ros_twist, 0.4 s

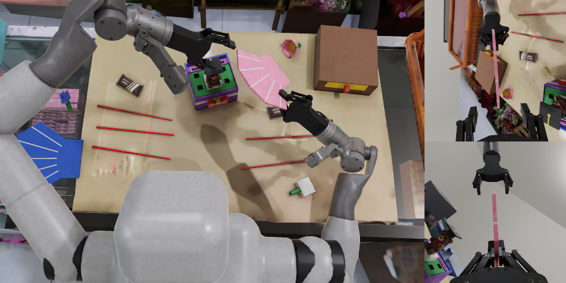R 383 -195 232, 46 78 42, 25 -57 78, 5. L 436 -51 320, 2 -80 -59, -25 57 -78, 65. Camera 2 -45 1040, 31 1 -95, 2 -100 -1

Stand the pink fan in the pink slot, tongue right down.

right_twist: {linear: {x: 0.000, y: 0.000, z: 0.000}, angular: {x: 0.00, y: 0.00, z: 0.00}}
right_gripper: {position: 0.000}
left_twist: {linear: {x: 0.000, y: 0.000, z: 0.000}, angular: {x: 0.00, y: 0.01, z: 0.01}}
left_gripper: {position: 0.062}
